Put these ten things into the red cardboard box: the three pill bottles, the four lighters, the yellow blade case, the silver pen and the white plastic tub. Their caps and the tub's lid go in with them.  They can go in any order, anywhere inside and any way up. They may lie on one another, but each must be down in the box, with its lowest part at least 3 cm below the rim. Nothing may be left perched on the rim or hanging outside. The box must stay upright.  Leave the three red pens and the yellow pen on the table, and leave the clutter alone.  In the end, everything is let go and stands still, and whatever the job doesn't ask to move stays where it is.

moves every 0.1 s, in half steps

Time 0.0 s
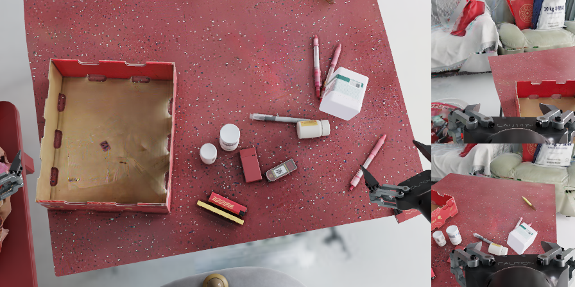C576 R570764313465559572590499545102e582731171 L402763314505556582600500493101e397717161

R490506504494494498500
R478514506489488495500
R447530517481470488500e625490569
R423546524475456483500e759392632
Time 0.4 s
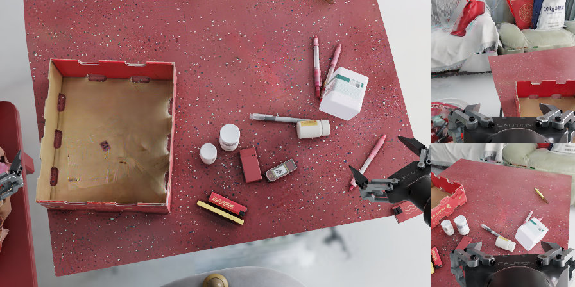C576 R563768316459568561583500556102e598727182 L402763314505556582600500493101e397717161

R398558531476442479483
R388588520474432474483e710372767
R384590528482430480473e616416780
R393580538491434485482
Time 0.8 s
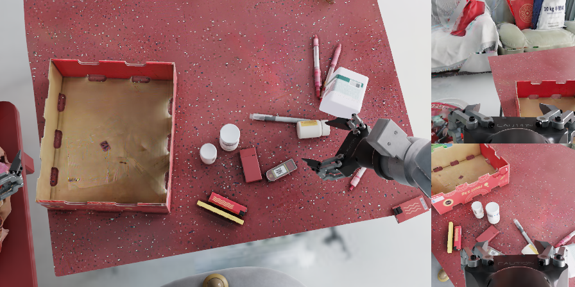C576 R540783321448580530550501587077e634709227 L402763314505556582600500493101e397717161

R397576540496436490484
R388572546499432493492e433586667
R394562547499438497500e420584645
R412550546501450498500e421564617
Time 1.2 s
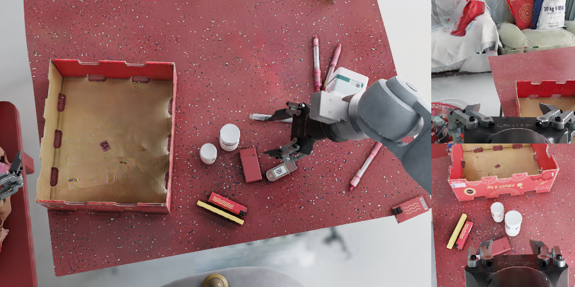C576 R519796326443582504508501600066e625721256 L402763314505556582600500493101e397717161

R448532532503472499500
R469520517500484500500
R488510508500492500500
R495502507
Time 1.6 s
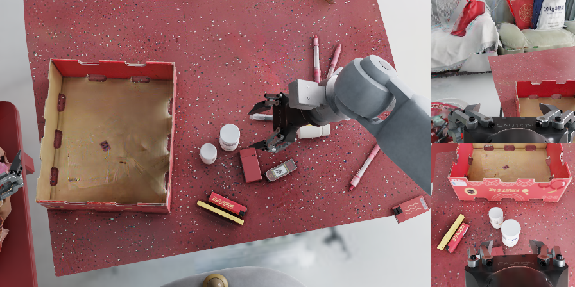C576 R513800329443582498497501600066e617726265 L402763314505556582600500493101e397717161

hold
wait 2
R491512501
R481522499
R465540496
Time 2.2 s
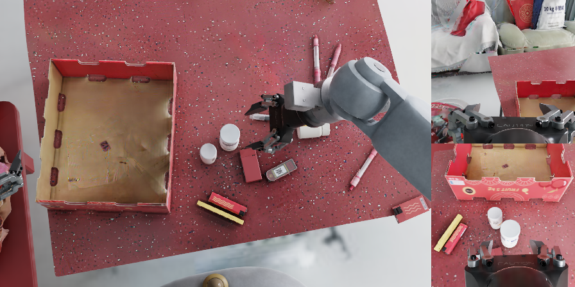C576 R511803330443582499498500600066e615727265 L402763314505556582600500493101e397717161

R458552498
R463550495
R471540497
R482528501
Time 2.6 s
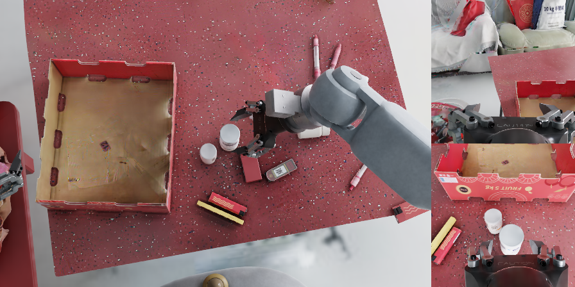C576 R504812329443582498497500600066e610733266 L402763314505556582600500493101e397717161

R486518498
R496508500498500499461
R496502498500500500461
R497500501500500500471
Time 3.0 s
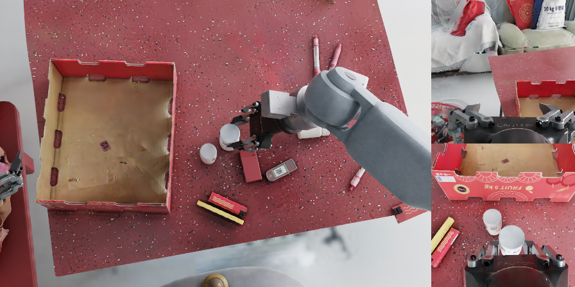C576 R503813330443582498498500600040e609733267 L402763314505556582600500493101e397717161

R498500499500500500487
R499500497500500500487
R499500497500500500487
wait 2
R499486497
R501470498
R499432502
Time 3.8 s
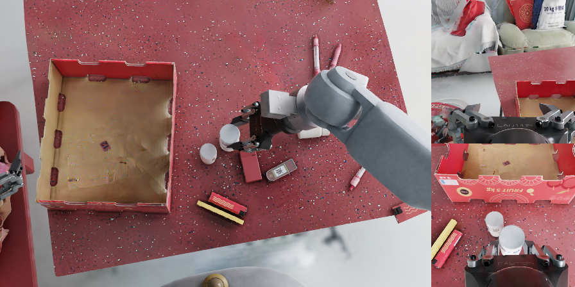C576 R503810329444583498498501600041e609733267 L402763314505556582600500493101e397717161

R498402506
R467384506
R441382501
R398408495
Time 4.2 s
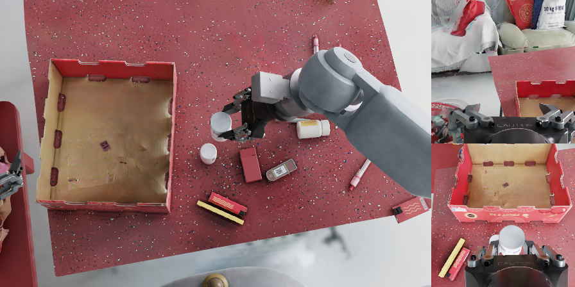C576 R496789329444583498499501600041e609727275 L402763314505556582600500493101e397717161

R374438495501500503490
R368476490e459342667
R379498504503504493490e424364652
R373518504503502493490e392422615
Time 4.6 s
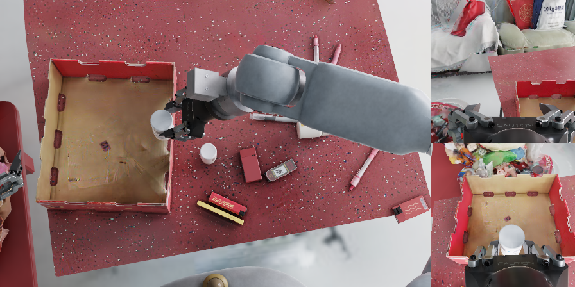C576 R468784327442581499500502600041e598709299 L402763314505556582600500493101e397717161

R373524499504498495490
R378534501
R376540496e378518534
R380554498498502499490e377520525
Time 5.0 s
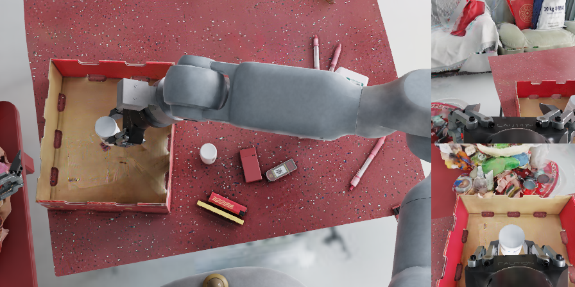C576 R442791326443582499499501600041e574710309 L402763314505556582600500493101e397717161

R384560502
R403568503
R422574500501504498490
R454572502
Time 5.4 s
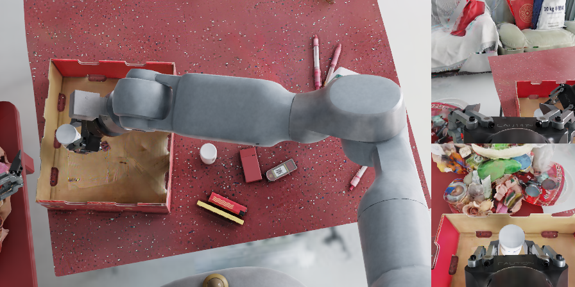C576 R423803325443582500500500600041e553715309 L402763314505556582600500493101e397717161

R471564501e448506494
R491548505e469492502
R500530506
R501512507500500500514
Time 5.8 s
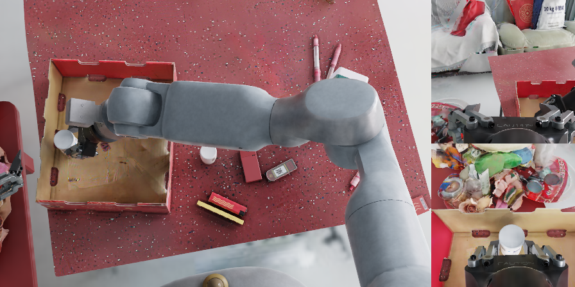C576 R421812326443582500501501600041e547716309 L402763314505556582600500493101e397717161

R499504502500500500511
R498500499500500500509
Re496490505
Re496490505
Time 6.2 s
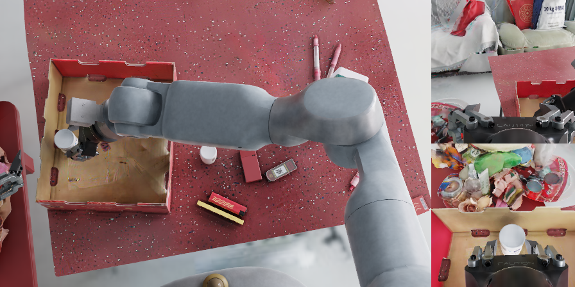C576 R421812326443582500501501600050e547715309 L402763314505556582600500493101e397717161

hold
hold
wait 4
R500484500
R500468500
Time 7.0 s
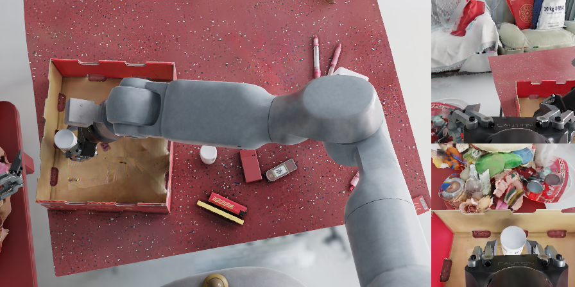C576 R420810325443582500501501600050e548714310 L402763314505556582600500493101e397717161

R526436500499504502500
R551416497501506503500
R590420492501508507500e618458514
R611434479501510509500e638458501
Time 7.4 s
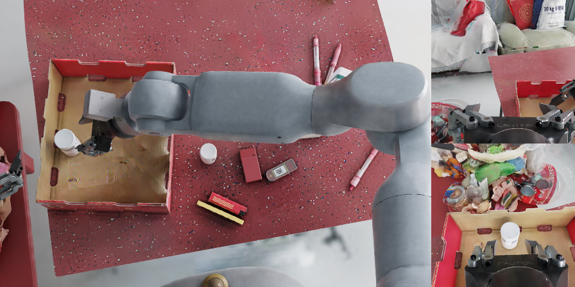C576 R434796326441581504507500600050e565708311 L402763314505556582600500493101e397717161

R637464479500512506500
R633474471499510508500
R638488471499512508506
R638498471501514509506
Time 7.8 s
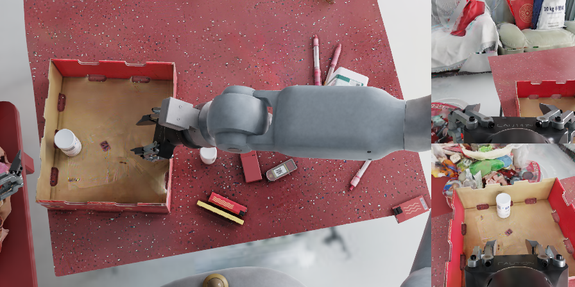C576 R461791323437577511517500599053e595703303 L402763314505556582600500493101e397717161

R638508471501514507506
R640516471500512506500e619472417
R636522474500512506500
R636532476500514506500
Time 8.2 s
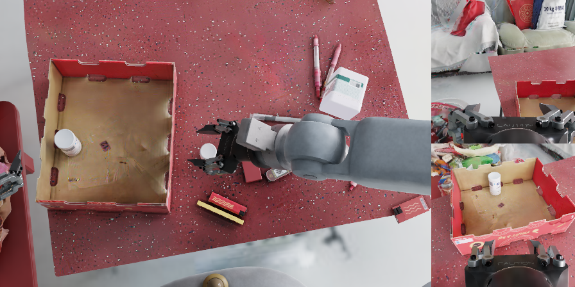C576 R489794320434573518526499596057e617698288 L402763314505556582600500493101e397717161

R611538479500512504500
R590542481498510504500
R553536487e525506461
R535536495e512514477
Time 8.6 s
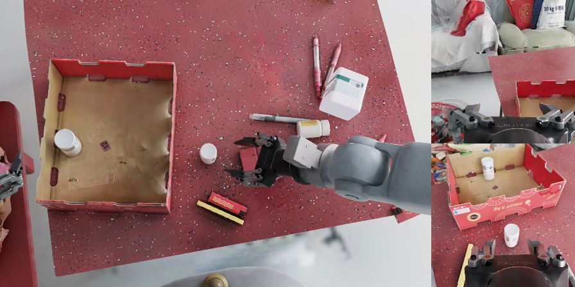C576 R504801317433571522531501595057e626695277 L402763314505556582600500493101e397717161

R511518500
R506508500
hold
hold
R490508504
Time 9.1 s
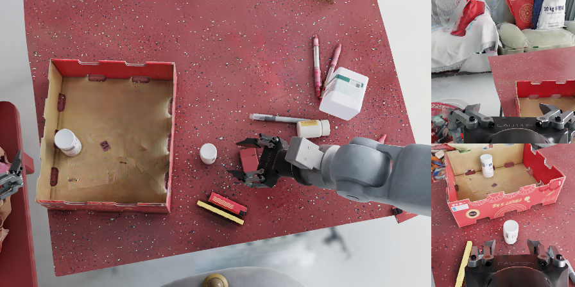C576 R504802317433571522532501595057e626697277 L402763314505556582600500493101e397717161

R476516510
R459534515
R450550521
R456550517
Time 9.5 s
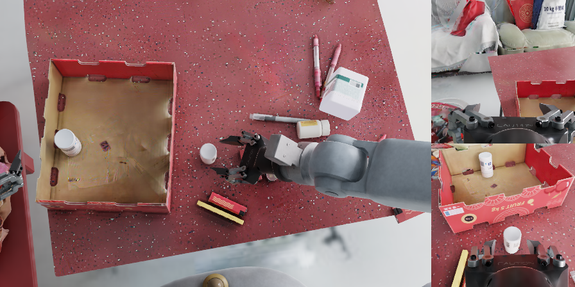C576 R496809320433571522531501595057e619704282 L402763314505556582600500493101e397717161

R468542515
R482528512
R488518508e489522500
R496510505500502500462e498514495
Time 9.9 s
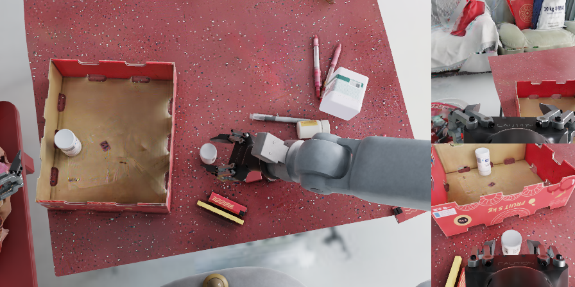C576 R492814322433571522532500595052e615709285 L402763314505556582600500493101e397717161

R498506499500500500462
R502502501500500500472
R502502501500500500487
R503502499500500500487
R503502499501500498487
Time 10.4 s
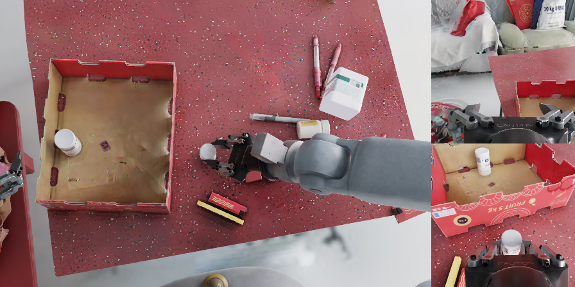C576 R491814322433571522532500595033e615709285 L402763314505556582600500493101e397717161

hold
hold
R501486498
R501470498
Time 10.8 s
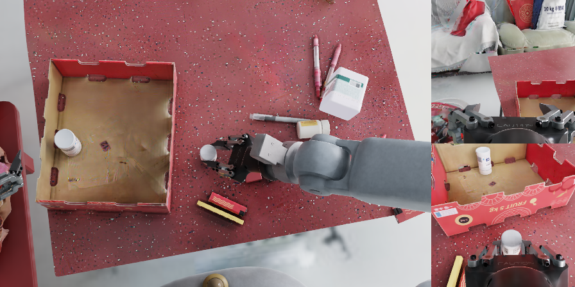C576 R492813321434572522532500595033e615708285 L402763314505556582600500493101e397717161

R498428504
R494396508
R462376519
R435376525e492492514
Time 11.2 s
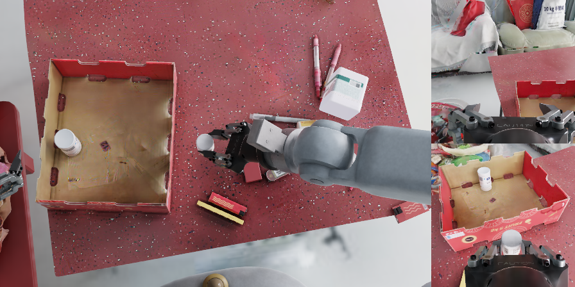C576 R488794323435573522532500595033e617703286 L402763314505556582600500493101e397717161

R397408540503496503490e453522541
R376442548
R372486553499496502490
R375508561
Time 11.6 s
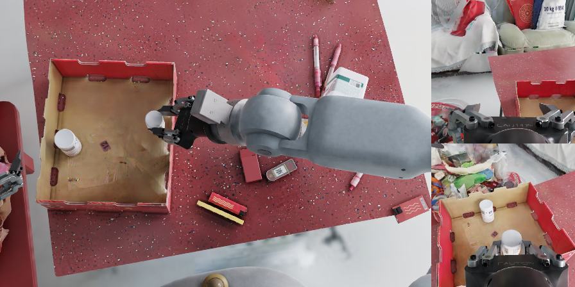C576 R464785332433571520529501596033e601709296 L402763314505556582600500493101e397717161

R380534560
R382542559502500501490
R389556558500498500490
R394568558e370520531
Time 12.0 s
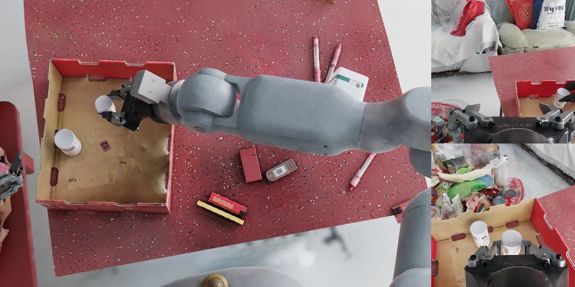C576 R439794341432571518527501596033e576716305 L402763314505556582600500493101e397717161

R407572552
R422574548502500496490
R450570538
R470568526
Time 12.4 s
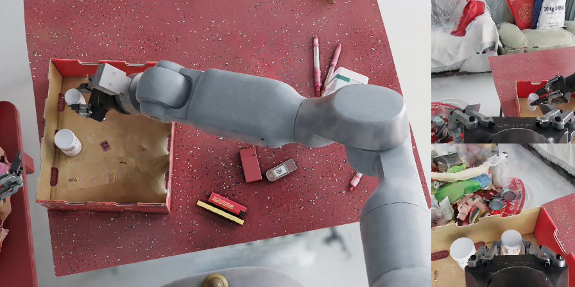C576 R423807348432571518526500596033e556720307 L402763314505556582600500493101e397717161

R491552516
R500536504
R503518503500500500514
R501508498500500500511
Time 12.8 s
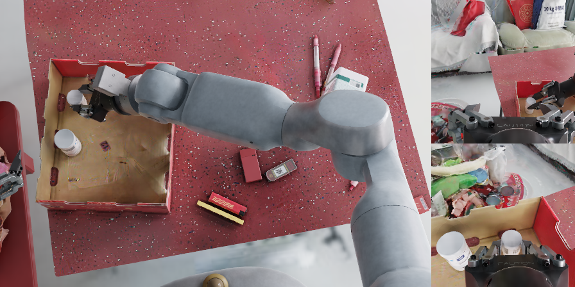C576 R423813350432571519527500596038e552722305 L402763314505556582600500493101e397717161

R500502500500500500508
hold
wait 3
R499488497
R499474497
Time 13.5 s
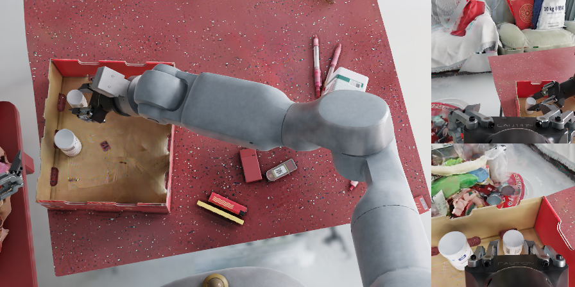C576 R422812349433572518526500596043e553721306 L402763314505556582600500493101e397717161

R519438497500498500500
R538412496500494500500
R573412487501486498500
R595426470499478497500
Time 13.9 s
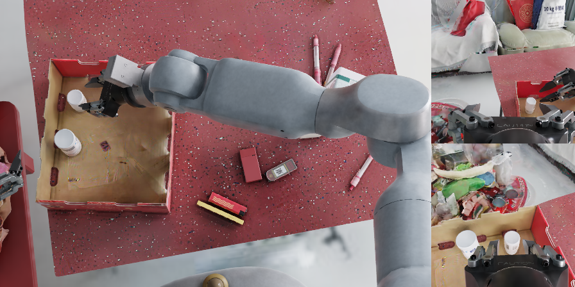C576 R433798346433573513520501598043e566713309 L402763314505556582600500493101e397717161

R620452467500476496500
R623468464502476496500
R626482462500476494500
R626490462500476494500
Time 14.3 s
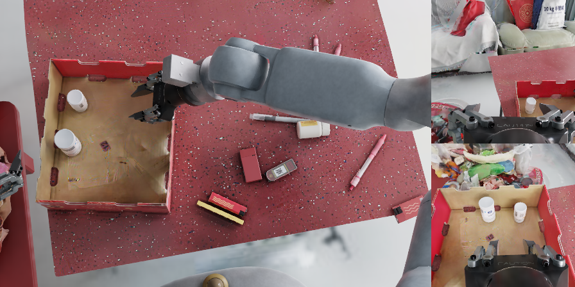C576 R459793339434575501502501600043e588703307 L402763314505556582600500493101e397717161

R627496466500476496500e592468467
R629504465500476494500e587476458
R627510466500478496500
R626514463500478496500
